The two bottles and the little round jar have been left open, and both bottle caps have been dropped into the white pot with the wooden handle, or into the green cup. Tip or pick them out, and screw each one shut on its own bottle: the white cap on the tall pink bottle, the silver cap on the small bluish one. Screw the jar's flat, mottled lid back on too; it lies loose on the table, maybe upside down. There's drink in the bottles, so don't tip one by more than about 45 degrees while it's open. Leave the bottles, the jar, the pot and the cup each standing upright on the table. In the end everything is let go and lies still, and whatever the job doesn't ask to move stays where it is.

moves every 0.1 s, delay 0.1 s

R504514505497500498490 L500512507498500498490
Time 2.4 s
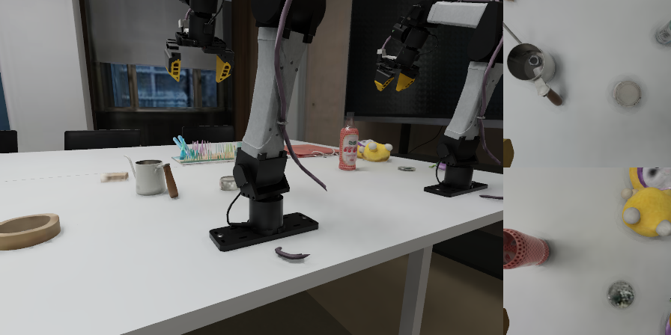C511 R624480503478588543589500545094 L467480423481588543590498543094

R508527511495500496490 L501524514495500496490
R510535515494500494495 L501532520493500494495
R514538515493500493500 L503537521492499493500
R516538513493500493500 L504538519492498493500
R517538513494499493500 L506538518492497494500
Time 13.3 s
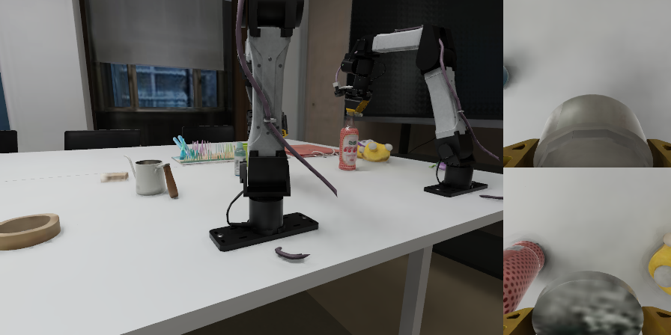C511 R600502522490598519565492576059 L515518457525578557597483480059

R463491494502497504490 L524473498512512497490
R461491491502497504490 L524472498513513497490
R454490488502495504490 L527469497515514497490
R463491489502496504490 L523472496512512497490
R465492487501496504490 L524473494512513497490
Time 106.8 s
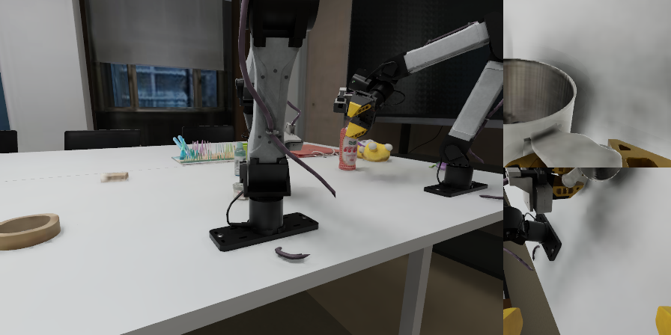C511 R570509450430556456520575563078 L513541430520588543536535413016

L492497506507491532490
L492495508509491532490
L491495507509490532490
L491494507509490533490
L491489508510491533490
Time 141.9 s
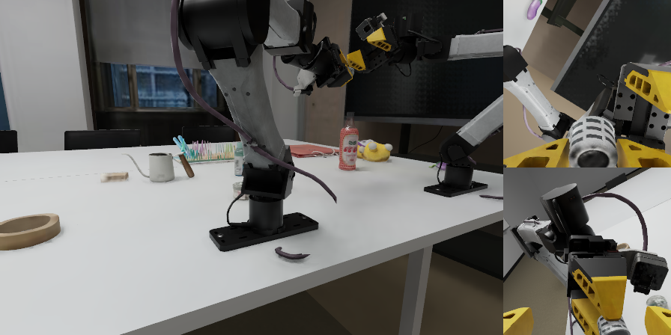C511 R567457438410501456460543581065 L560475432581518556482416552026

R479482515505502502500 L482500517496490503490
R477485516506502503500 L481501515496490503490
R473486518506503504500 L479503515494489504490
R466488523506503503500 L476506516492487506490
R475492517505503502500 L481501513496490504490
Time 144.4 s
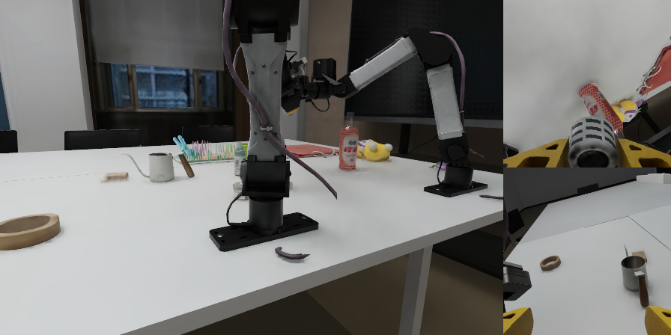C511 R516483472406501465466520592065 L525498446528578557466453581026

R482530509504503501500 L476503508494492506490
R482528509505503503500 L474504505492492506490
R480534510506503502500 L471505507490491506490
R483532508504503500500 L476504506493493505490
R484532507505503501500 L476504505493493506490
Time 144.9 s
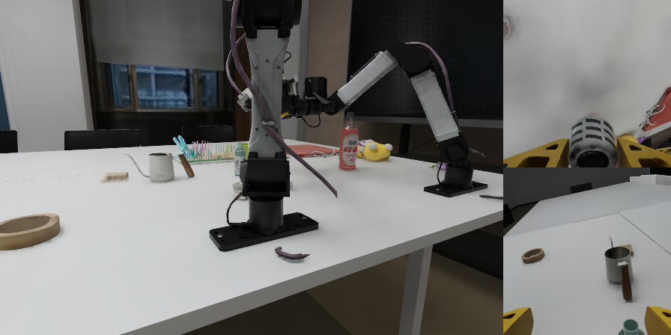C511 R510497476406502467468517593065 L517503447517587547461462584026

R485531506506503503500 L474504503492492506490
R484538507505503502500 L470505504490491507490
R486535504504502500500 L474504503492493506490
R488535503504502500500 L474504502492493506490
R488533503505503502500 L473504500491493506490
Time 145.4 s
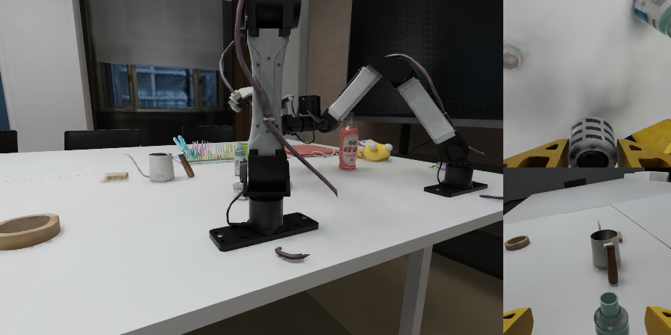C511 R506512479405502469470513595065 L509506447507593536456471585026

R488540504506503502500 L470505500490492506490
R490537502504503500500 L475504501492494505490
R492536500504502500500 L480501501495496504490
R493530499505502502500 L485500500496497503490
R494530499504502502500 L486499500497497503490
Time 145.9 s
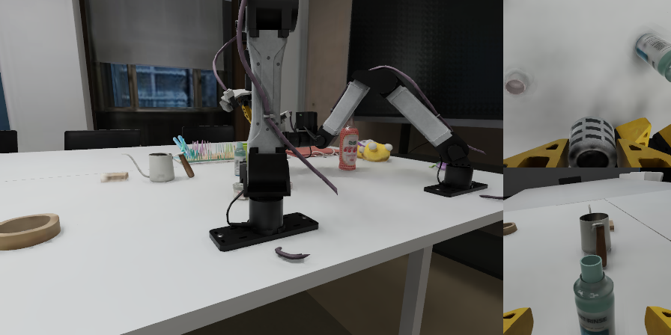C511 R504526482404501472472506596065 L502508447500597524451479585026

R494530498503502500500 L487500500497498503490
R494525498503502500500 L488499500497498502490
R494518498503502501500 L489499500498498502490
R495514497503501501500 L491499501
R495514497 L492499501
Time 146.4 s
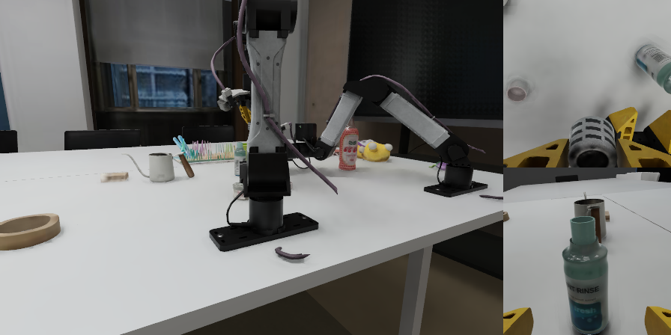C511 R504535482404502473473504596065 L500509447498598522450481584026

R496513496 L492499501
R496513496502501500500 L493499501
R496514496 L493499501
R496513496502501501500 L493499501
R496511496 L493499501
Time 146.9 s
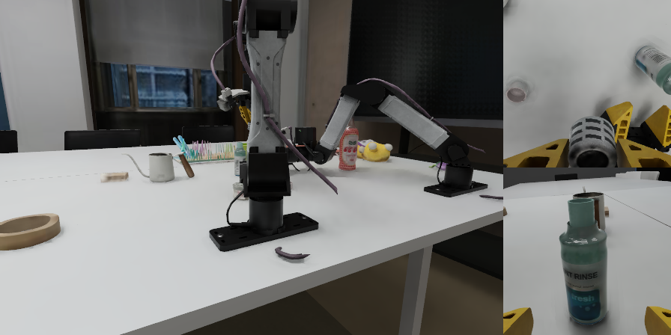C511 R504538482404501473473503596065 L500509447498598522450480584026

R496508496 L493499501
R496505496 L494499500
R496504496 L496499500
R496504496 L498499500
R496504496
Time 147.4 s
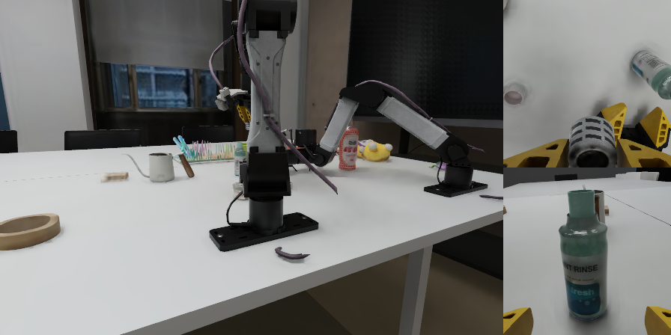C511 R504539482404501473473503596065 L498509447497598521449480584026

R496504496
R496504496
R496504496
R497503498
R499502500
hold
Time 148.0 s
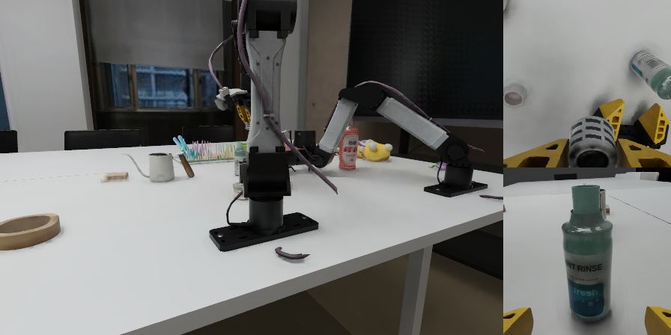C511 R503540481404501474474502596065 L498508447497598521449480584026

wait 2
R490501497
R479502493500501499500
R474503490
R475505490
R480505495
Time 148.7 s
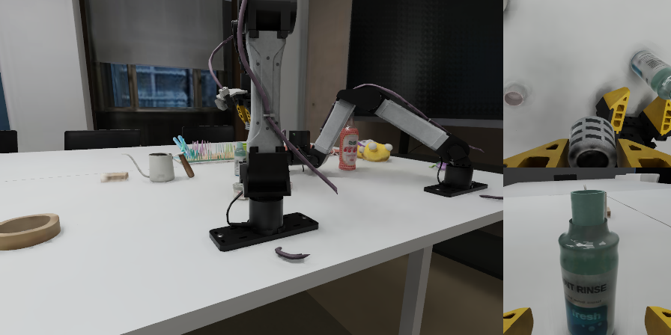C511 R496540479404501473473501596065 L498508447497598521449480584026

R485506499
R490505500
R491504499
R492504498
R491504497
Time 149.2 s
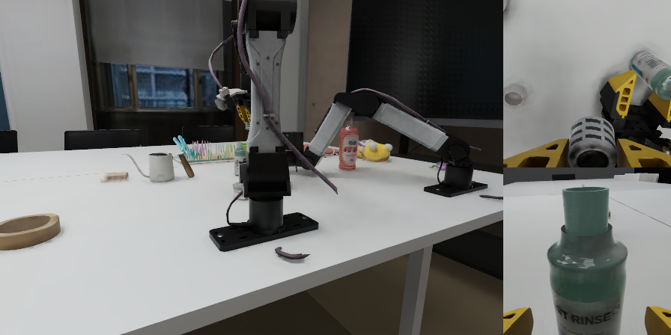C511 R491541478403501475475500597065 L498508447497598521449480584026

R491505497
R491505497
R493505497
R496504498
R498504499
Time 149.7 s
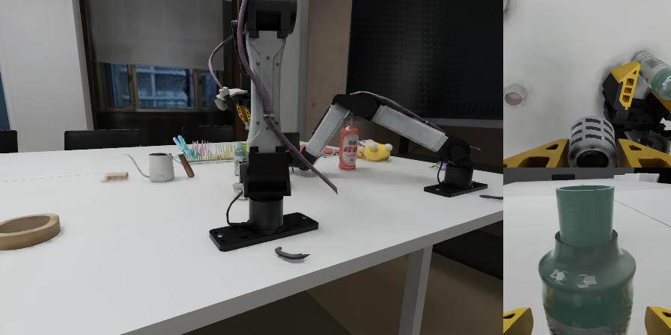C511 R488541477403501475475500597065 L498508447497598521449480584026

R499504499
R499504499
R499504499
R499504499
R499504499
R499504499
R500503499
hold
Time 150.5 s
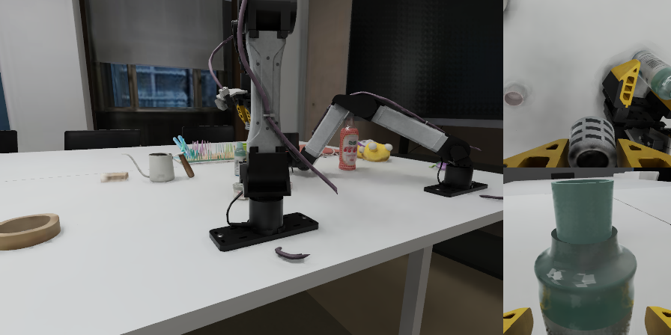C511 R487542477403502475475501597065 L498508447497598521449480584026

hold
hold
R500500499500500500490
R500501499500500500490
R500500500500500500481
R500501500500500500481
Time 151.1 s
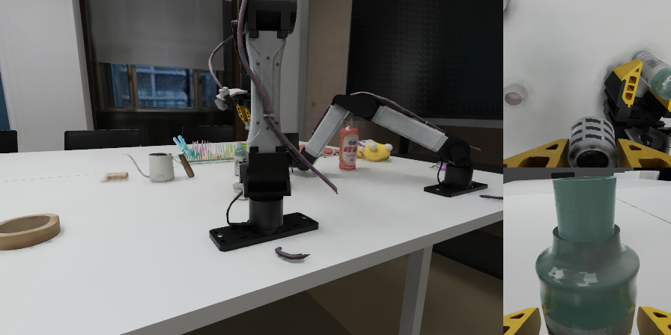C511 R487542477403502475475501597048 L498508447497598521449480584026

R500500500500500500481
R500500500500500500481
R500500500500500500490
R500501500500500500490
R501496499500500500490 L499499515
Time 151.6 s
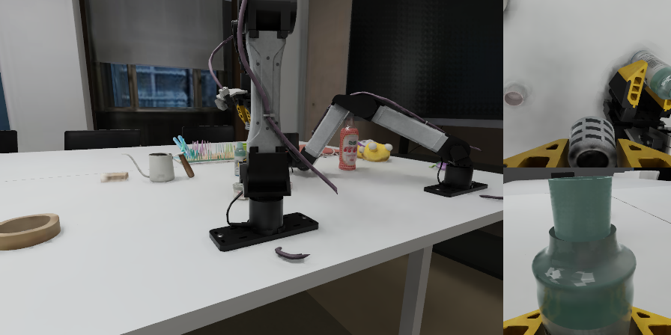C511 R487542477403502475475501597039 L498508447497598521449480584026

R501491499 L498498528500499500490
R501490499 L498500527
R508489491505500501490 L499502522499498499490
R513488485509500501490 L499501520
R516488481512500501490 L499501520
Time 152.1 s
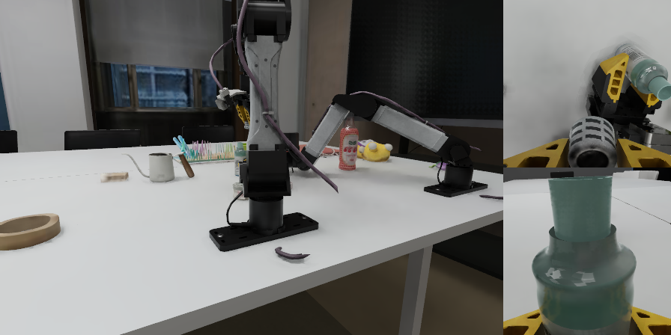C511 R488542476403503476476500597039 L497508456497598521449481584026

R515487482512499502490 L500502516
R512486486509499502490 L500501511
R511487489508499502490 L500500506
R511487490507499502490 L501501502
R511487489506499502490
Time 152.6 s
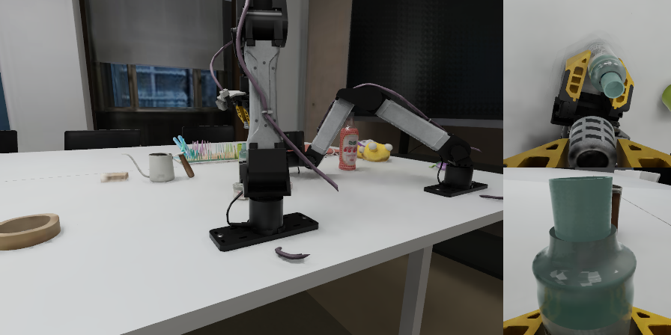C511 R492542471403506476475488596039 L497509462497598521449481584026

R511487489506499502490
R511487489505499502490
R511487490505499502490
R509487492504499502490
R507487494503499502490
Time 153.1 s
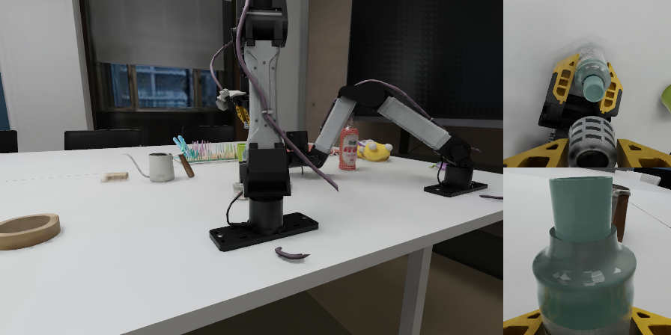C511 R494542469403506476475483595039 L497509462497598521448481583026

R505487495
R505487496
R505487496
R505487496
R505487496
R505487496
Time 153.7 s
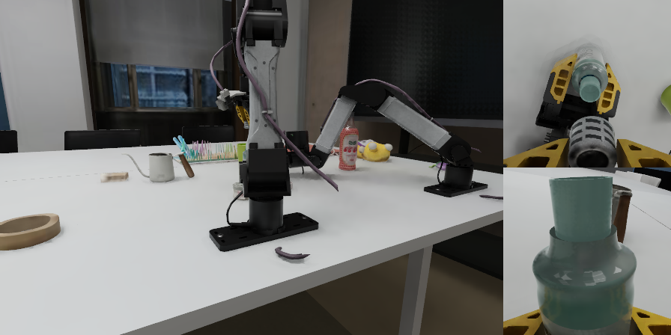C511 R495542468403507476475481595039 L497509462497598521448481583026

R503487497
R501488498
R500488500
R499489500
R499489501
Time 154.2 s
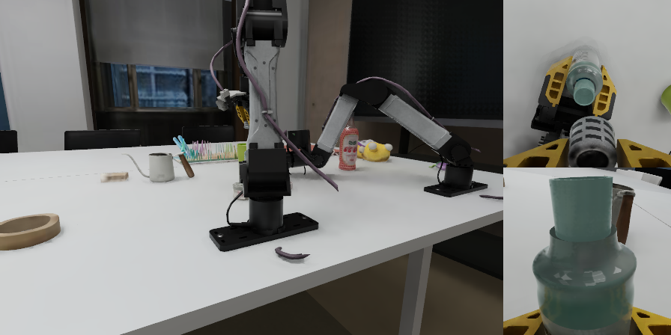C511 R496541467403507476475482595039 L497509462497598521448481583026

R499489501
R499489501
R499490501
R499490501
R499491501
R499492501
R499493501
R499493501
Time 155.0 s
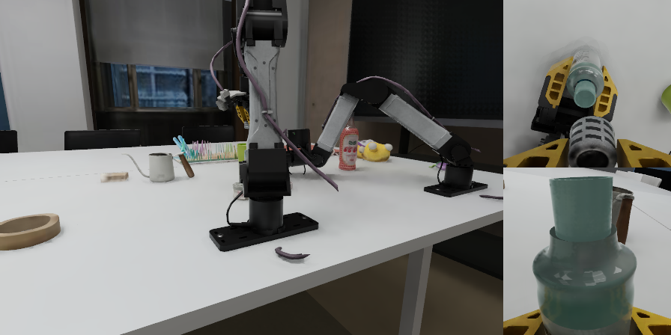C511 R496540467403507476475481595039 L497509462497598521448481583026

R499495501
R499494501
R499495501
R500495501
R499495501
R499495501
R499495501
R499495501
R499495501
R500495501
R500497500 L502507502
R500498500 L503514502
R500501500500500499490 L504516501
R500502500 L503514500
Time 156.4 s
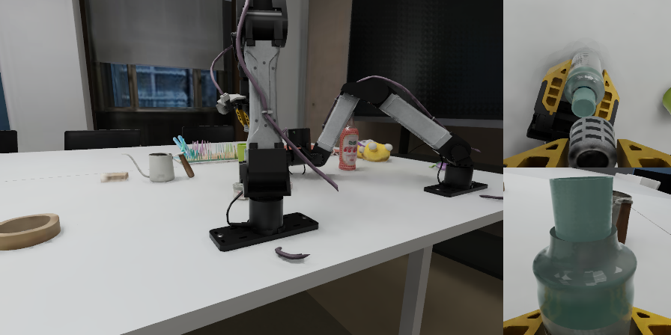C511 R496539467403506476475480595039 L497513462497598520448481583026

R500502500 L503508500
R500503500 L503507500
R500503500 L503506501
R500503500 L503507501
R500503500 L503507501
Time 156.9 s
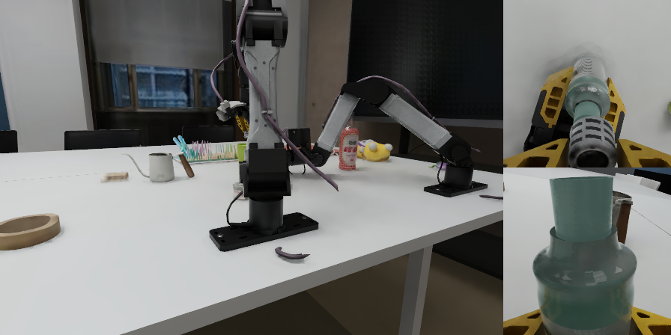C511 R496539467403506476475480595039 L497516463497598520447481583026

R500503500 L503508501
R500502500 L503505501
L503502500
L503500500
L503500500
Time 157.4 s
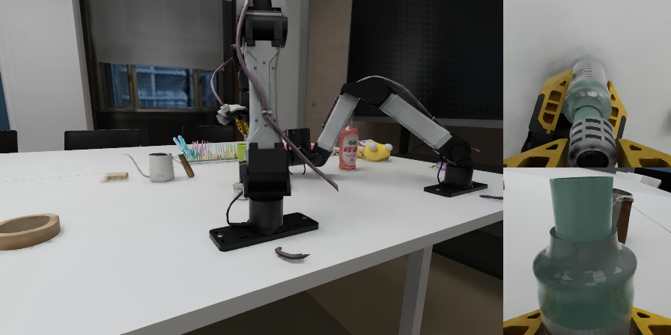C511 R496540467403507476475481595039 L497519463497598520447481583026

L503500500
L503500500
L503500500
L503500500
L503499500
L502499501
L502499501
L502499501
L502499501
L502499501
L502499501
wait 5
L499502501500500500490
L499506502
L499510503
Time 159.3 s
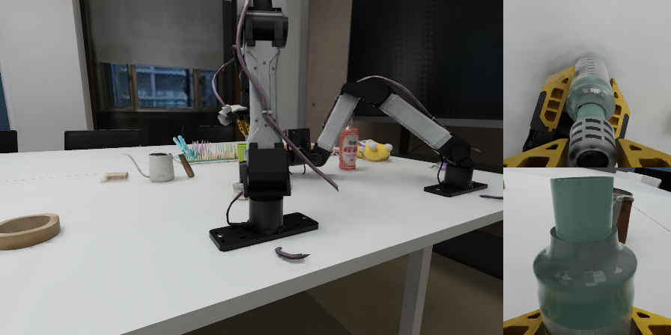C511 R496540467403507476475481595039 L498519464498598521447481583026

L499512501
L499513500
R500498498 L499513500
R500498498 L498511500
R500498498 L498508500
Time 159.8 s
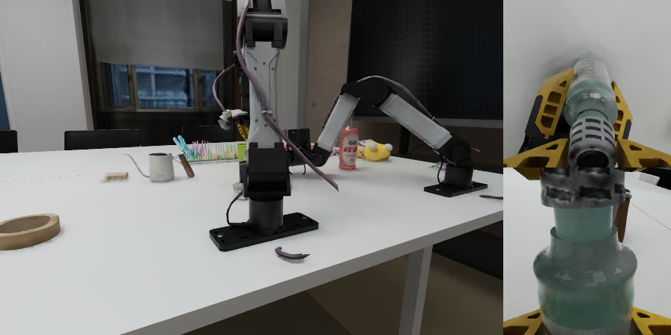C511 R496540468403508477476481595039 L498523465498598520447482583026

R500498498 L496506499
R500498498 L494504498
R500498498 L494504498
R500499498 L495504498
R500499498 L496504498
R500499498 L497504498
R500498498 L497504498
R500499498 L497504498
R500499498 L497504498
R500498498 L497504498
R500499498 L497504498
R500498498 L497504498
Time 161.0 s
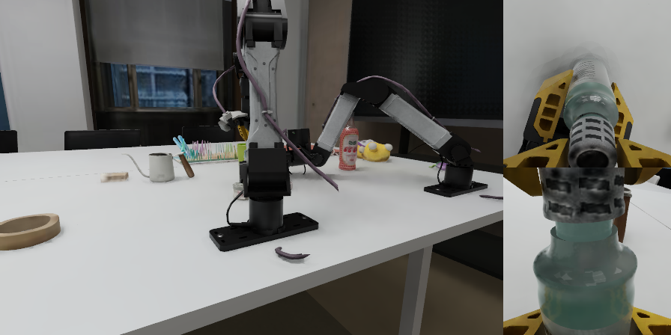C511 R496541468403508477476482595039 L498524465498598521447481583026

R500497498 L497503498
R500496498 L497502498
R499496499 L497501498
R499496498 L497501498
R499496498 L497501498
R499496498 L497501498
R499496498 L497501498
R499496498 L497501498
R499496499 L497501498
R499496499 L497501498
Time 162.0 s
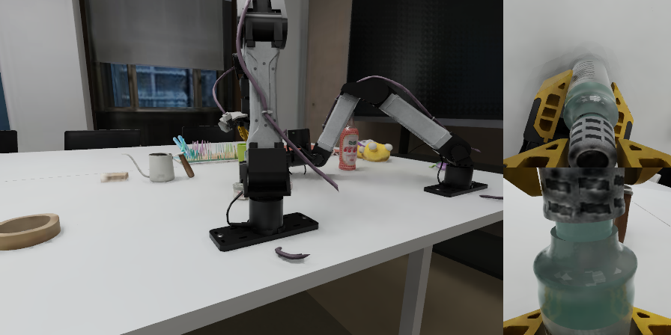C511 R496541468403508476475482595039 L498524465499598521448482583026

R499496499 L497501499
R499496499 L497501499
R499496500 L497501499
R499496500 L497501499499520505490
R499496500 L498502499499541510490
R499496500 L498502499499557513490
R499496500 L498502499499565515490
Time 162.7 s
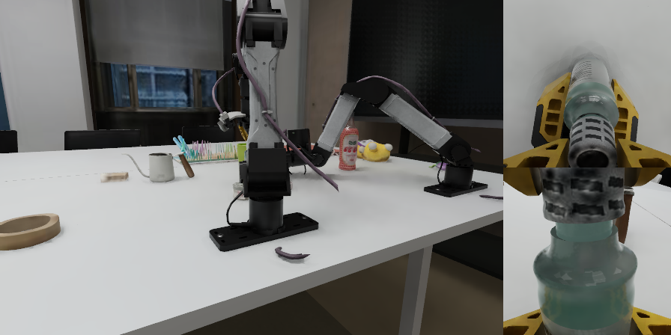C511 R496541467403508476475482595039 L498524464499598521475480595026

R499497500 L498502500499569516490
R499497500 L497502500499571517490
R499497500 L497502500499572517490
R499497500 L497503500499572517490
R499497500 L497503500499572517490
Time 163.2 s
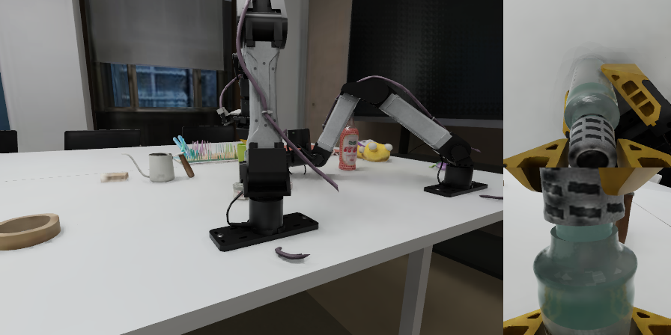C511 R496541467403508476475482595039 L498524465500598521558483579026

R499497500 L497503500499572517490
R499498500 L497503500499573517490
L497503500499574518490
L497502501499553514490
L497502501499532510490
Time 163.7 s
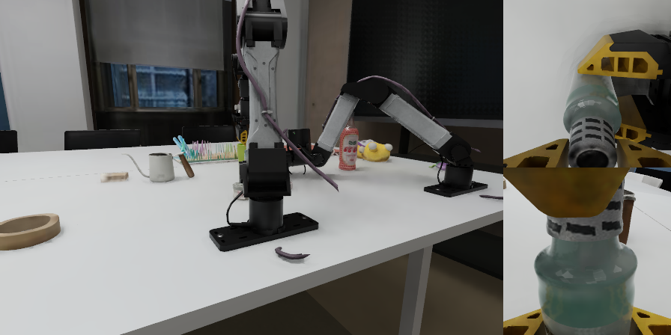C511 R496540467403507475474481595039 L498525464502598521599495515026

L498502501500515506490
L498502501499507504490
L498501501499504503490
R499499502 L498501501500502503490
R499499501 L498501501
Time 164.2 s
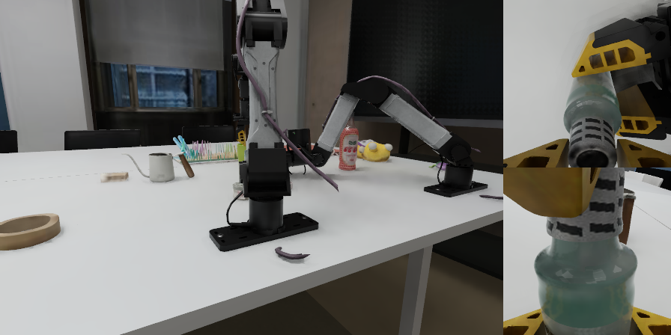C511 R496540467403507475474481595039 L498525464502598521600500495026

R499499501 L498501501
R499499501 L498500501
R499499501 L498500501
R499499502 L498501501
R499499501 L498501501
R499499501 L498500501
L498501501
R499499501 L498501501499520507490
L498500501499541511490
L498500501499557515490
L498500501499566516490
